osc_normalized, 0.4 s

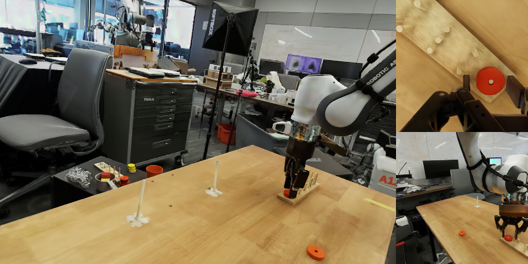R 584 -126 31, -3 -1 -100, -65 76 1, 46. Camera 338 607 385, 64 -71 -29, -71 -69 14

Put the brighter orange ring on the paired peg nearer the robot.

[-0.093, 0.124, 0.164, 0.004, -0.011, -0.005, -0.39]
